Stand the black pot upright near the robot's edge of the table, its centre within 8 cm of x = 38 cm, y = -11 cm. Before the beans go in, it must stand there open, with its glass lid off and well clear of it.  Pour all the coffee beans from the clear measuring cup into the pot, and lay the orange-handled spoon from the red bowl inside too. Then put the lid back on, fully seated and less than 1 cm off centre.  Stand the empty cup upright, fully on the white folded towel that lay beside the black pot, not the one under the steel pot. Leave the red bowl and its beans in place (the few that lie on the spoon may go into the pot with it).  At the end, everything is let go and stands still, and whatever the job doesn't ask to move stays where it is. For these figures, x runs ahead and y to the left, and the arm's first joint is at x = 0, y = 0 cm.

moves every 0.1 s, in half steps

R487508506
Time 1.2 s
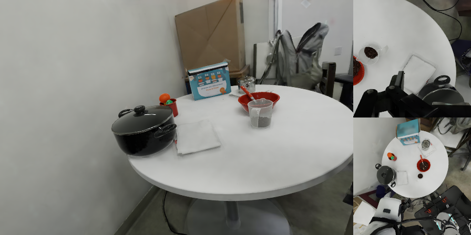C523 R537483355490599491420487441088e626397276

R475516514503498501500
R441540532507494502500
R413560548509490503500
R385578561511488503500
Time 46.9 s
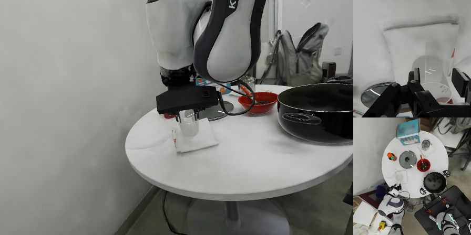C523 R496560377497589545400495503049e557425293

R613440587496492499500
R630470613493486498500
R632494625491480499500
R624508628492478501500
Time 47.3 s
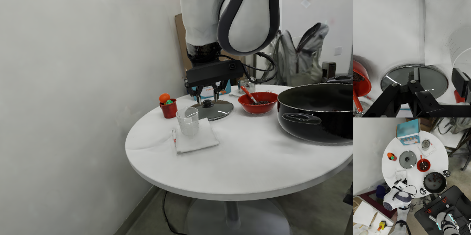C523 R517556394499591542400499500049e567419304

R615512626492476502500
R608512624495476504500
R604510626495476504500
R604510632497476503500
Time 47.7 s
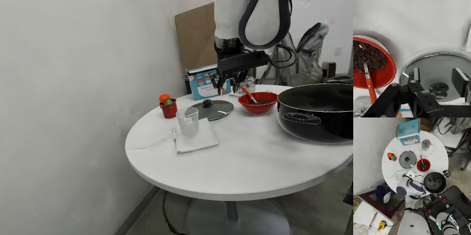C523 R538558411498593537400500492049e579418321

R603510639497476503500
R604512643499478503500
R604516645499478503500
R607524646497480499500
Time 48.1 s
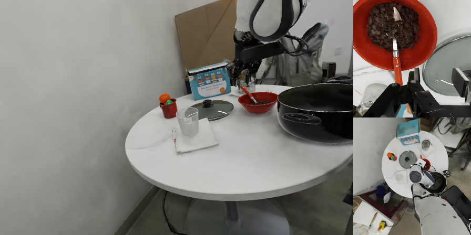C523 R557557430494594535401500483049e594420335

R588530627496482499500
R567534608496486501500
R531534574499490503500
R502530546499492503500
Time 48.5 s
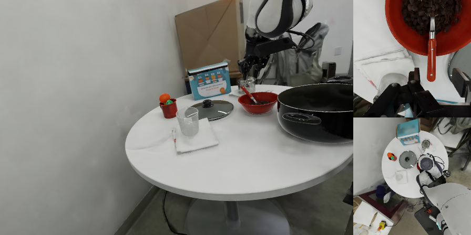C523 R570559443494594534403502478049e605424343

R485528526499494503500
R483524518
R489520518
R495520518
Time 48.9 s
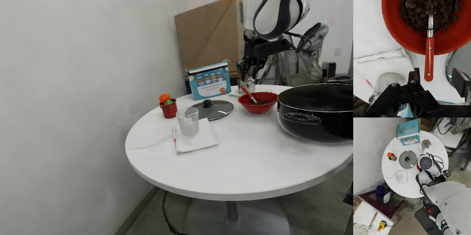C523 R568560444493594533403502475049e605426344

R497520518
R498516513
R499510509
R499502504
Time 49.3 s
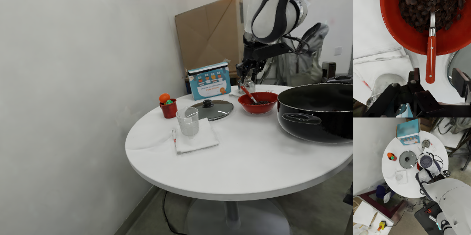C523 R568562446492594533403501475049e605428346

hold
R499494498
R499494496
R501496496
R501496496
R503496495
R503496495
R503496495
R503496495
R497502509
R493510523500496500500
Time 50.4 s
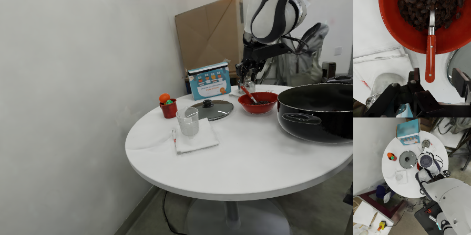C523 R568562447492594533403500475049e605429347

R490530533
R489552537
R489568537
R490574535
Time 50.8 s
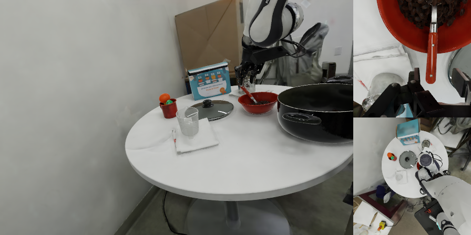C523 R567566449492594533403500474049e605432349

R490564533
R492554532
R493540530
R494530525
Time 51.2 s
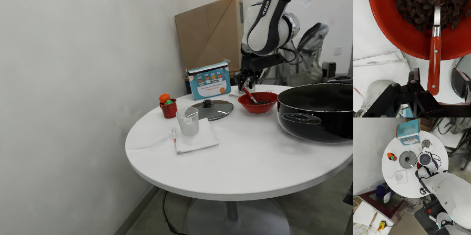C523 R566572451492594532403500474049e604437352

R494524521503500501484
R495520518503500501484
R495516516503500501488
R497514516
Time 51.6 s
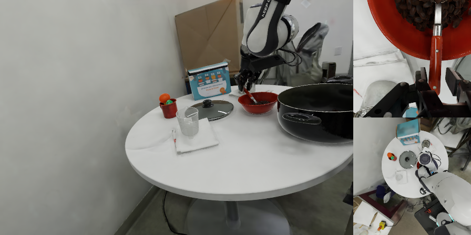C523 R566573452491594532403500474032e604439353

R496514514502498499468
R496516514502498499468
R496514512502500499472
R497510509502500499482
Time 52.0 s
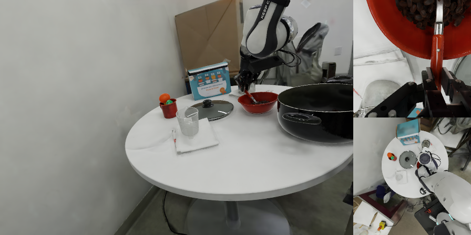C523 R566574453491594532403500474017e604440353

R498500507502500499484
R499490503500500500484
R498462501500500500484
R500436500
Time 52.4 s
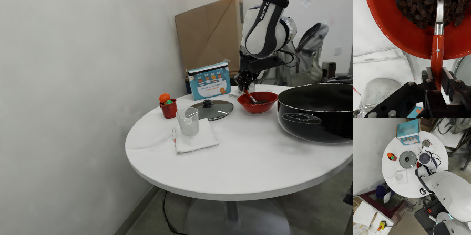C523 R566573454491594533403500474016e604440353

R501424496
R503418489
R506436479
R508456474493500498490
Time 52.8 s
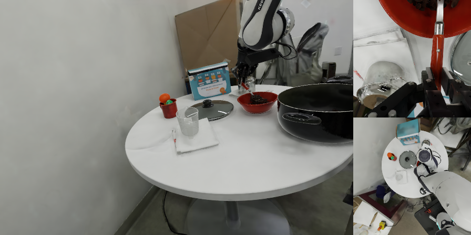C523 R564565458490593535403500474016e604437352

R511474469493500498490
R510484467493500498490
R510486467493500498490
R509484470493500498490
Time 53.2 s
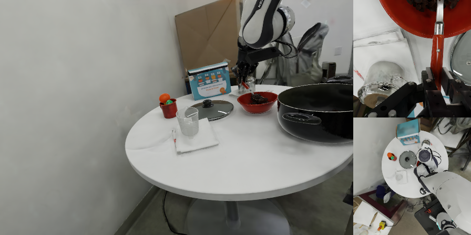C523 R565564456491593534404500474016e604435351

R508482474
R506484481
R504488488
R502496493
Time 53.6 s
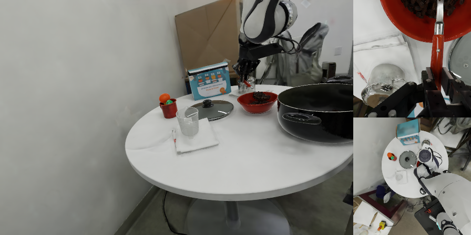C523 R566562453491594532404500474016e605432349

hold
R499506503
R497506505
R498504507
R498504507
R498504507
R498504507
R498504507
R498504507
R499486504497500499490
R502470499495500497490
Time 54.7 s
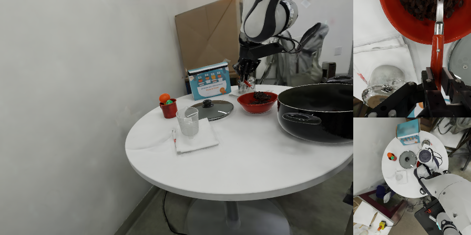C523 R566562453492594532403500474016e606431349

R509438482486500496490
R515410463479500494490
R532408431479500494490
R546416403479498492490
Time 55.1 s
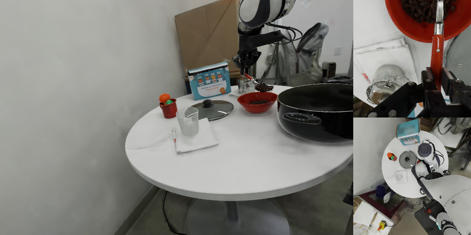C523 R567553450493597523403499474016e608426345

R563448364481498494490
R574474335481500494490
R583490317483500493490
R585492310485500492490
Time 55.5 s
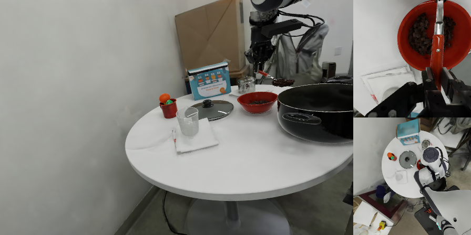C523 R576550430496599513404499473016e612416335

R583488311487500494490
R580484316490500495490
R572494335493500498490
R567504352495502497490
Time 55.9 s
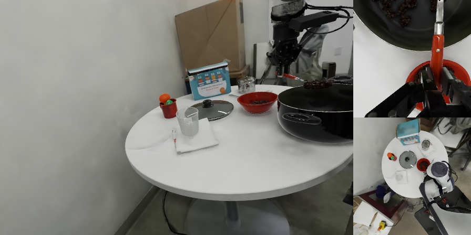C523 R587552406498600504404500473016e615407324

R555526385
R542546410499502498490
R528570444
R520590472
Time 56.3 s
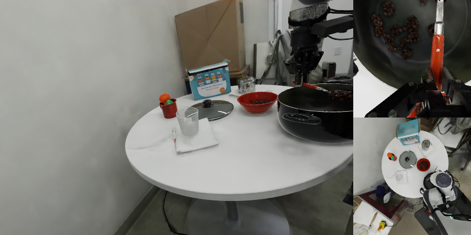C523 R593560392499600501404499473016e616407322

R513606494
R505618503
R498608507
R496594512506504498490
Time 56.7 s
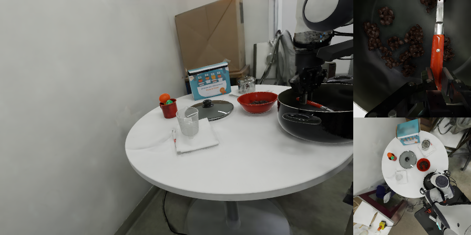C523 R594575389499600501404499472016e614414333

R495568518506504498490
R495550518506504498490
R498532520506504498490
R499520517506504500490
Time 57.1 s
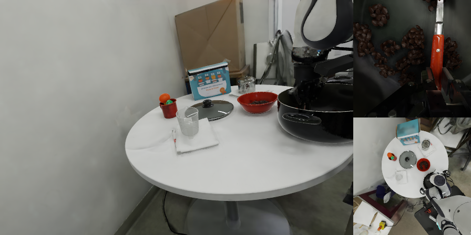C523 R594583390499600500404499472016e612420340

R499510515506502500490
R500504513506502498490
R500500513506502498524
R502498512506504498524
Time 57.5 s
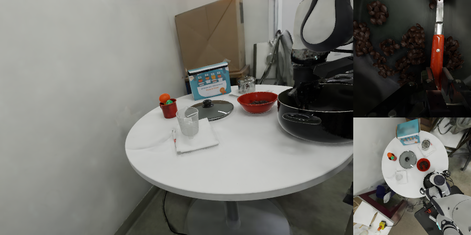C523 R594584390499600500404499472021e612421341

R501498510506504498524
R501498510506504498514
R500498506504504499505
R499500504
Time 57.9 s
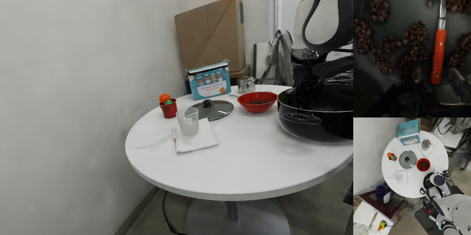C523 R594584391499600502404500473041e611421341

hold
hold
hold
hold
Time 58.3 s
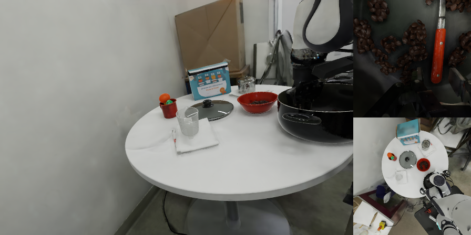C523 R594584391499600503403500474041e611421341

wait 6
R499484498
R499468498
R499426498
R499384498
R499350492
R503328484
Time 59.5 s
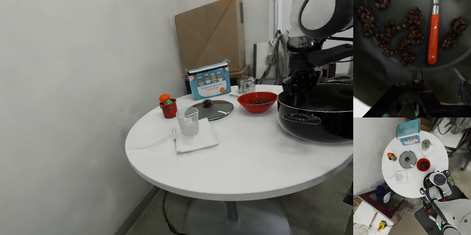C523 R592573396499600505403500475041e613415334

R487342492497494499500
R469366502498490501500
R433414528500486500507
R406454552499484503507
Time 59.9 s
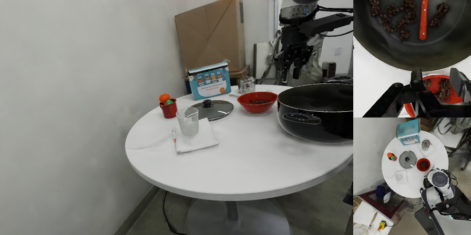C523 R586554401499600508404501472045e614406322

R383484579499482503509
R367504596499482503505
R359518609499484503510
R357528616498484501505
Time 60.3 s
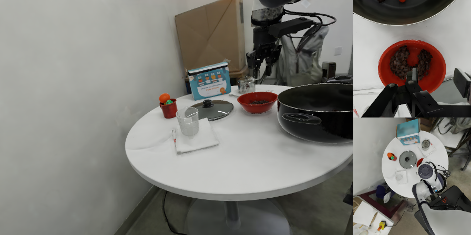C523 R567551414496599511407500463055e609411329

R360536620498486501509
R363540621498486501500
R365548622498488501506
R366554624499488498500
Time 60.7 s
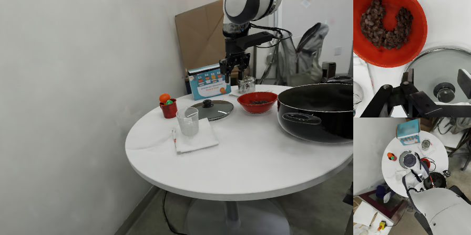C523 R546555431493599513410499456064e601424341

R366560624499490498506
R367564626499490498500
R384560610499492498506
R405552594499492498500
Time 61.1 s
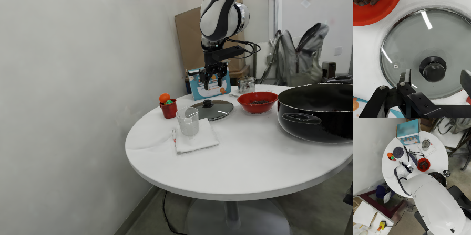C523 R527562446492599514412500453070e591442351

R443538563497494497500
R471522541497494497500
R490508522497494497500
R499500511497494497500
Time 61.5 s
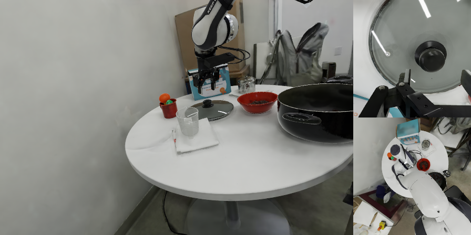C523 R522567453492599515412500453071e587453354

R501498502495494497500
R501498497495494497500
R499500496495494497500
R496502495
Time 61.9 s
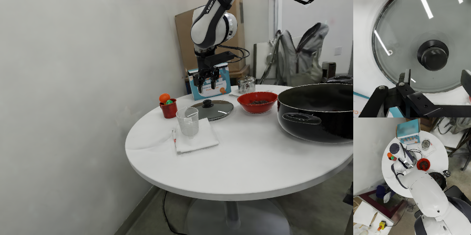C523 R522566453493599514413501451071e587454354

R496502495
R497502497
hold
hold
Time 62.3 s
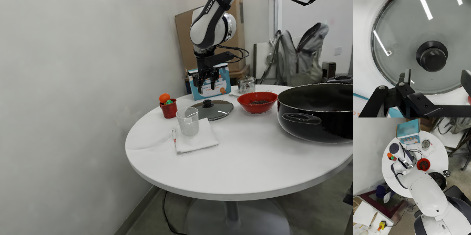C523 R522566453493599513414501450071e587454354

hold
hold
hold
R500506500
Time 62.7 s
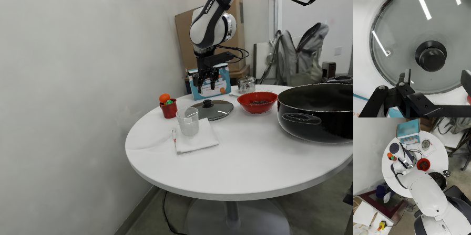C523 R521566453493599512413500450071e587454354

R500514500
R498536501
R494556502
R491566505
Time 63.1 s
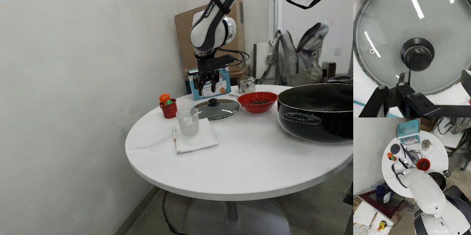C523 R522571452493599511413500450071e586457355

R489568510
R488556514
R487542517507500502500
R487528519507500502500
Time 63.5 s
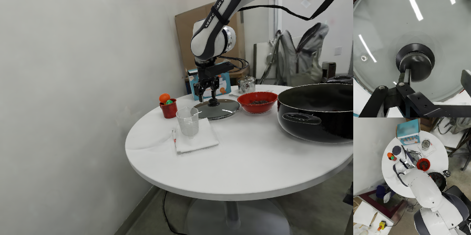C523 R521577452494599510413500450071e585462356

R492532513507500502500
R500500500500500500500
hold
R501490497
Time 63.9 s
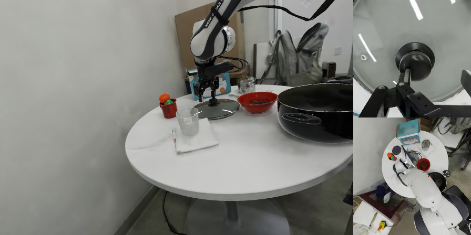C523 R521577453493599510413499450071e585463356

R503490497
R508490498
R512490498
R525486500502504499500
R539482502504506501500
R545482502504506501500
R546484500504506501500
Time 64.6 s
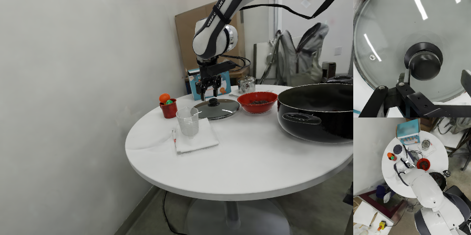C523 R524576454494599511413500451071e586462356

R534494495505506503500
R521504493
R512514492
R506518492
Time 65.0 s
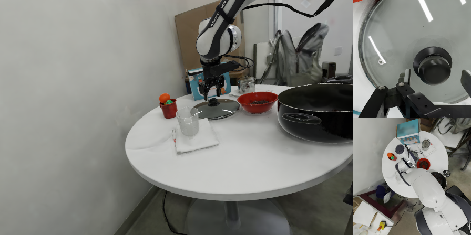C523 R527577454494599511412500452071e588461356

R503518495
R500516500
R500514500505502503491
R499510503505502503491
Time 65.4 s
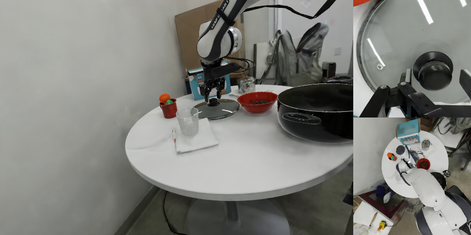C523 R528579454494599511412500452065e588461356

R499504503505502503494
R499502504
R499502504505502503460
R499502504505502503460
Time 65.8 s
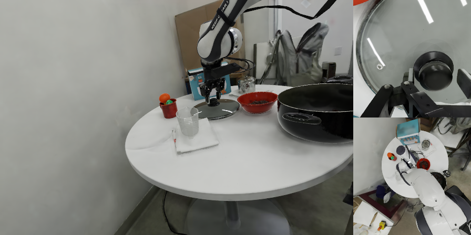C523 R528580454494599512412500452057e588461356

R499502503503502503460
R499502498503502501460
R499498498500502500460
R497494499500502500460
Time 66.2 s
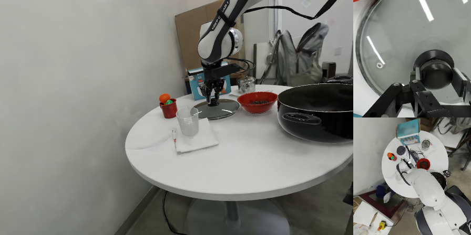C523 R527580455493599513412500452045e587462356

R489482504500502500460
R481470506
R471448514
R462426519
R465398520
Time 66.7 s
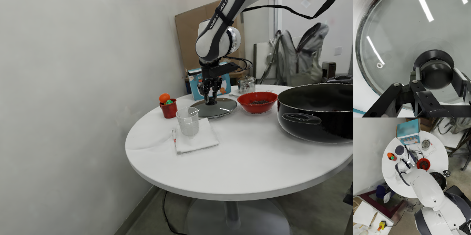C523 R524577456492599514412500452045e587461356

R474380517
R484382509
R493390504
R499418498495502497490
